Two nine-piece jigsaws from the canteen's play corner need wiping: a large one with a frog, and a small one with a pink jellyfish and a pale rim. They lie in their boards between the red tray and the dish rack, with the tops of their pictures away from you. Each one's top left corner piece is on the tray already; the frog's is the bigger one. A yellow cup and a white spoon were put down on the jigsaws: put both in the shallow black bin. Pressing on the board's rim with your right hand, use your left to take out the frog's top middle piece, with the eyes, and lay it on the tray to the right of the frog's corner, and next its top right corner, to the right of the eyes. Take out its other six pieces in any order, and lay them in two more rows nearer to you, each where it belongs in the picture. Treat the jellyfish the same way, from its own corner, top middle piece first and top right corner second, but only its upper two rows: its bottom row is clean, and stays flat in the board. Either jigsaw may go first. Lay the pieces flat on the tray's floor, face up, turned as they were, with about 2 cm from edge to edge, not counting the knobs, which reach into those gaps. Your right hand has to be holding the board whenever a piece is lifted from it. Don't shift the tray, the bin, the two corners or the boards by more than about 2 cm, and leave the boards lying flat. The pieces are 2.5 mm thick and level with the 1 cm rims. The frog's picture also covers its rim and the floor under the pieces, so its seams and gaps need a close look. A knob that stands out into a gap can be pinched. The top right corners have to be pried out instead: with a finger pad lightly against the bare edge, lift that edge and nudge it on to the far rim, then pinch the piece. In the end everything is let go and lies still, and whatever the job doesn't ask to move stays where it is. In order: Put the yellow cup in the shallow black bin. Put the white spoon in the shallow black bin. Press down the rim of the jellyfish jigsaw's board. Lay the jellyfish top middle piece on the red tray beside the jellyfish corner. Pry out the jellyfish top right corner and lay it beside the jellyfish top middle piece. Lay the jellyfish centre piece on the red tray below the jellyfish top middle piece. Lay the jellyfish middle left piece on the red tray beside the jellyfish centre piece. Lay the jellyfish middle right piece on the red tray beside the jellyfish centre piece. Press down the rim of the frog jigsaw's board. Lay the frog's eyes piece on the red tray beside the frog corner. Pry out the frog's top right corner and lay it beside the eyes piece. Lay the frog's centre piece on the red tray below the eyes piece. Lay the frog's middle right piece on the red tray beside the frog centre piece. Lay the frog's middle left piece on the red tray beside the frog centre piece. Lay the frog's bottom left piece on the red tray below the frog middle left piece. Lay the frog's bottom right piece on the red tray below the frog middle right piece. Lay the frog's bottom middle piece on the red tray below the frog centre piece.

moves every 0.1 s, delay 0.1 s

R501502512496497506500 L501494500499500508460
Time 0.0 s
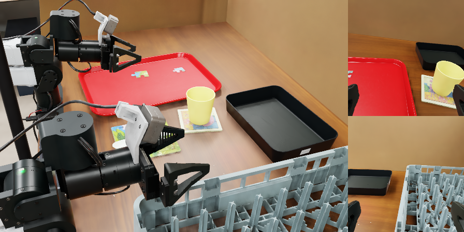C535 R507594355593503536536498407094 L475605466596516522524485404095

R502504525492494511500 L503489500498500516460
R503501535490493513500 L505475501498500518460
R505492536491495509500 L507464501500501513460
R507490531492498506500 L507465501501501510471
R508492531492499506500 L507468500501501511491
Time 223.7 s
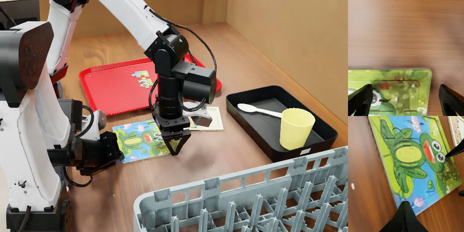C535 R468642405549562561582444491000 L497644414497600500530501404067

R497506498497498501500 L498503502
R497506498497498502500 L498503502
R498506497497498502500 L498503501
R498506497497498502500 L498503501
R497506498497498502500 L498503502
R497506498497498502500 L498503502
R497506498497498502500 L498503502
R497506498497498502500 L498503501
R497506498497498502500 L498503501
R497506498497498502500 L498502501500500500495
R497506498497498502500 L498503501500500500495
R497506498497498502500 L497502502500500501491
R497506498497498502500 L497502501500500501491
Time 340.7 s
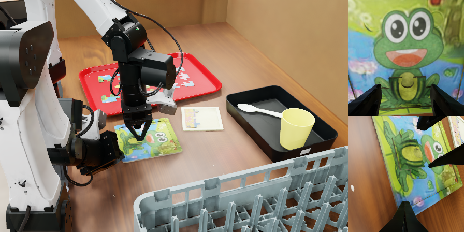C535 R468642405549562561582443491000 L477641422502600498522498402050

R497506496497498502500 L505496495
R497506496497498502500 L505496494
R497506496498498502500 L505496494
R497505496498498502500 L505496494
R497506496498498502500 L505496494
R497506496498498502500 L505496496
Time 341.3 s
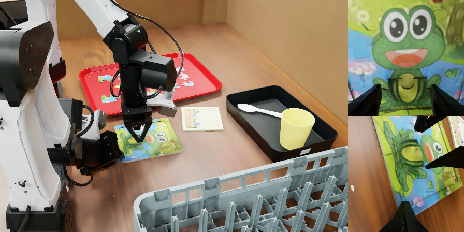C535 R468642405549562561582443491000 L477641421501600498522498402050

R497506496498498502500 L504497498
R497506496498498502500 L502498499
R497506496497498502500
R497506496497498502500
R497506496498498502500
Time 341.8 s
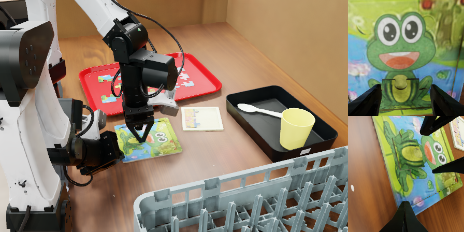C535 R468642405549562561582443491000 L478640420503600498523497403050

R497506496498498502500
R497506496498498502500 L499501502501501501500
R497506496498498502500 L499501502501503501500
R497506496498498502500 L499504502
R497506496497498502500 L498506503501502502500
R497506496497498502500 L496508504502502503500
R497506496498498502500 L495509504502502504500
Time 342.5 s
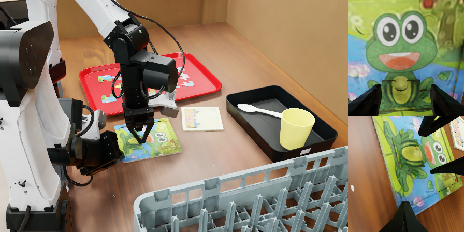C535 R468642405549562561582443491000 L478641420501600498523498403050

R497506496498498502500 L496508504502502503500
R497506496498498502500 L496508504502502503500
R497506496498498502500 L496508504502502503500
R497506496498498502500 L497506503501502502500
R497506496497498502500 L498503503
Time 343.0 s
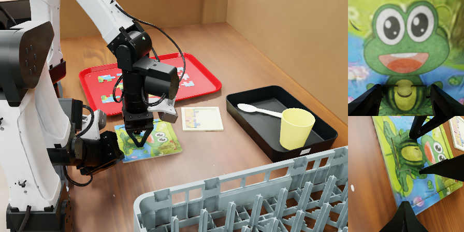C535 R468642405549562561582443491000 L477644421497600500523501403050

R497506496497498502500 L498502503
R497505496498498502500 L498502503
R497506496498498502500 L498502503
R497506496498498502500 L498502503
R497506496498498502500 L498502503
R497506496498498502500 L498502502
R497506496498498502500 L498502502
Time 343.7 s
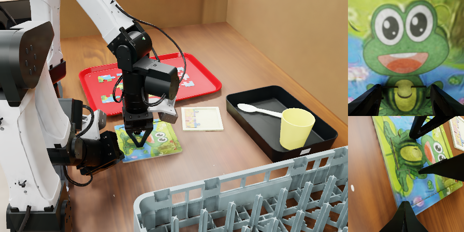C535 R468642405549562561582443491000 L477644421497600500521501402050

R497506496497498502500 L498502502
R497506496497498502500 L498502502
R497506496498498502500 L498502501
R497506496498498502500 L498502501
R497506496498498502500 L498502502
R497506496498498502500 L498502501
R497506496498498502500 L498502501
R497506496497498502500 L498502501
R497506496497498502500 L498502501
R497506496498498502500 L498502501
R497506496498498502500 L497502501501499501485
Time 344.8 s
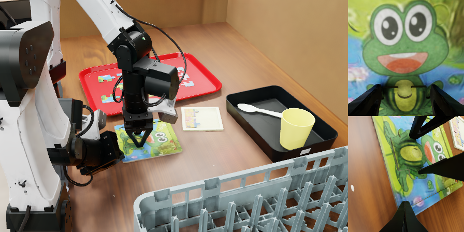C535 R468642405549562561582443491000 L477644421497600500520501402050

R497506496498498502500 L497502502501499501485
R497506496498498502500 L498502502501500501492
R497506496498498502500 L498502502
R497506496497498502500 L498502502
R497506496497498502500 L499502502
R497505496498498502500 L504489500499499495506
R497506496498498502500 L509476497496499490500
R497506496498498502500 L512466496495499487500
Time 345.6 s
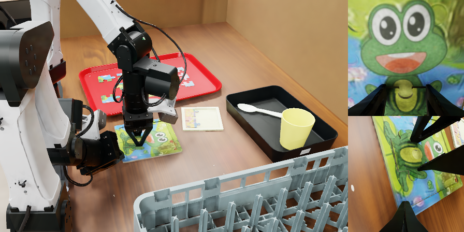C535 R468642405549562561582443491000 L476644421497600500520500402040

R497506496498498502500 L516457494493500484500
R497506496498498502500 L516460494494500485500
R497506496498498502500 L513465495494499486500
R497506496497498502500 L510474496496499490500
R497506496497498502500 L507481498497499493500
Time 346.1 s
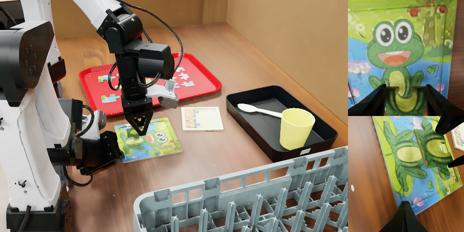C535 R468642405549562561582443491000 L480634419511599493520491402040

R497506496498498502500 L505486499498500495500
R497505496498498502500 L505486499498500495500
R497506496498498502500 L505486499498499495500
R497506496498498502500 L505487499498499495500
R497506496498498502500 L504489499499500496500
R497506496498498502500 L503493499
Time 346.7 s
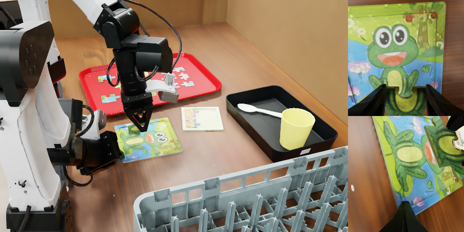C535 R468642405549562561582443491000 L481632419513599492519489402040

R497506496498498502500 L502496500
R497506496497498502500 L503496499
R497506496497498502500 L503497499
R497506496498498502500 L503497499
R497506496498498502500 L503497499
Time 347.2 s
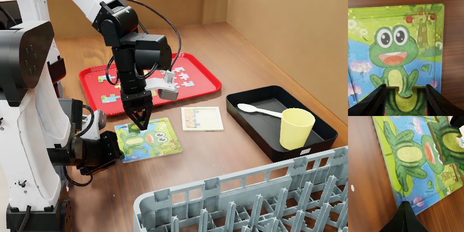C535 R468642405549562561582443491000 L481631419514599492520490402040

R497506496498498502500 L503497498
R497506496498498502500 L502498498
R497506496498498502500 L502499499
R497506496497498502500
R497506496497498502500
R497505496498498502500
R497506496498498502500
R497496500502498502500 L495497512501499500500
R497487504505498502500 L490495524503499500500
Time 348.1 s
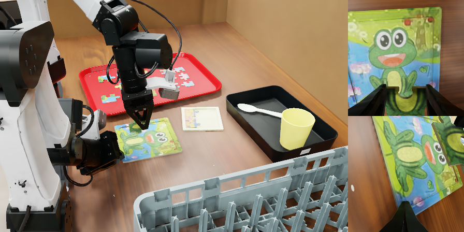C535 R468642405549562561582443492000 L481630419515599492520489403040

R497483506508498502500 L486495536504499500500
R499479508509499501500 L480501542505500502500
R501476509510501500500 L477506543505501504500
R506474505509502499540 L476508542505502504500
R510476500508502499540 L476508542505502503500
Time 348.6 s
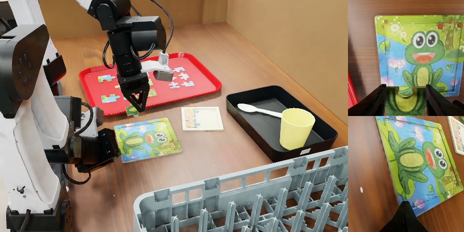C535 R466639405545562564584447493016 L477626435517598496525492403040

R513476498507502499540 L476509540505503504500
R516477492505501498540 L476510540505503504500
R517475489504500498540 L475510540505504504500
R518474489505500498527 L475510539505504505500
R517474491505499497511 L475510538504505505500
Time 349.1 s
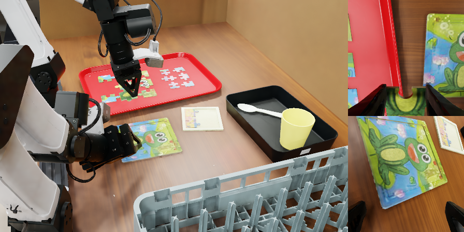C535 R472633400546561564585448489090 L471625452518598502528497404040

R517476490504498497500 L475510538504505505500
R516477489504498497500 L475510536503505505500
R516477490505498497500 L476510535503505504500
R516478490504497497500 L475510535503505505500
R516479490504497497500 L476510532502506505500
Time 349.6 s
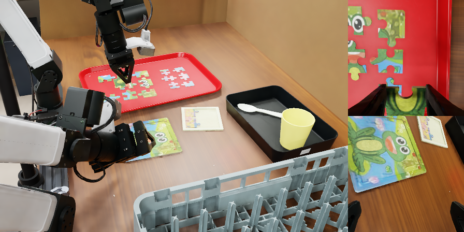C535 R479627393547561563585449487093 L465625470516598509531503405040

R516478491504496497500 L477515531502506504500
R516475493505496496500 L477519531501506504500
R516473494505496495500 L478522531501506504500
R515471497506496494500 L480525526501506505500
R515470500507496494500 L482528519500506505500
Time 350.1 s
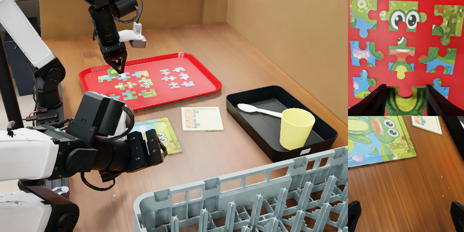C535 R485626385546564562586451487093 L458628487515597516532511406040

R511471504507496494500 L486524507498506505500
R507474507506496494500 L487526496494505507500
R506475508505497493500 L488528489491504509500
R507475507505498493500 L487530487490503510500
R508476507505499493500 L488526487490502508500
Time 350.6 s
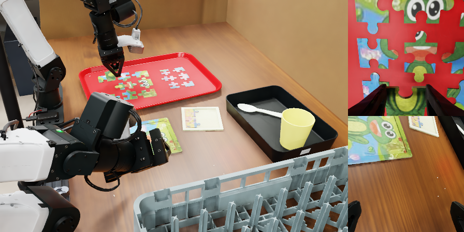C535 R485625385543563565587451490093 L455635490509599513528510404040

R509476506505500493500 L489523488491501507500
R507481505504500495500 L489521488492501506500
R505488503503501496500 L490519487492501506500
R503494501 L490519488493501505500
R502497501 L491517488493501505500
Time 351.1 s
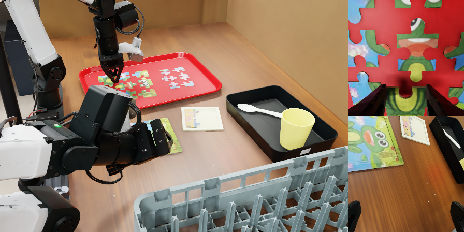C535 R487620386546558567584447488093 L453638489504600508527507404040

L491516488493501504500
L491515489494501504500
L491514489494501503500
L492513489495500503500
L492512490495500503500
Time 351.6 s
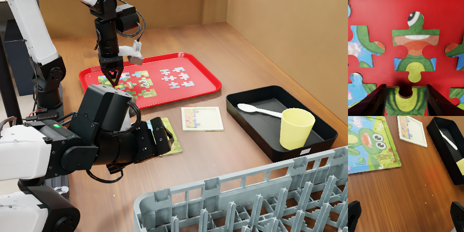C535 R487619386547557568583446487093 L452640488501600506527505404040

L493512490495500503500
L493511490495500502500
L493511490495500502500
L495508492496500501500
L498505494497500501500
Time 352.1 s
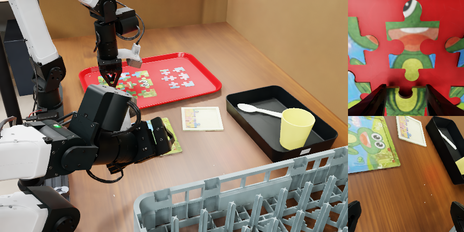C535 R487619386547557567583446487093 L451643486499600503526503404040

L500502497
L500501498
hold
hold
hold
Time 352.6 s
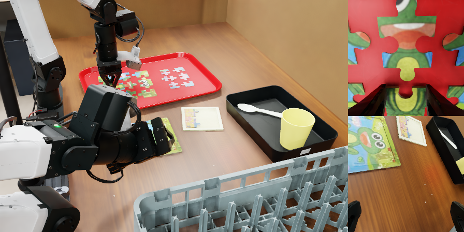C535 R487619386547557567583446487093 L451643486499600501527502404040

hold
L499502499499500501500
L498504498
L498505498498500502500
L498504498
L498504498498500502514
L498504498498500502506
